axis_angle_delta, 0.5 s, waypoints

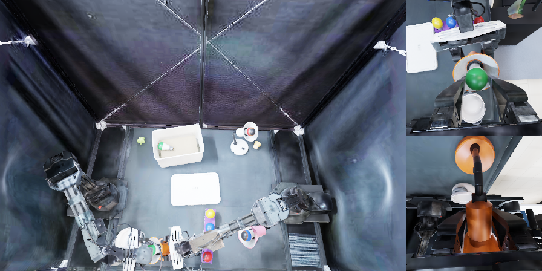R -226 152 146, -8 63 -77, -99 -13 0, 35. L -231 186 225, 5 -56 -83, -100 0 -6, 41. Camera -219 6 1230, 44 -1 -90, 2 -100 3

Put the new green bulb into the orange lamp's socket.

right position: 0.0 0.0 0.0; rotation: 0.28 -0.67 0.69 0.1; gripper: 0.0
left position: -0.1 -0.5 -0.2; rotation: 0.06 -0.56 -0.83 66.0; gripper: 0.0
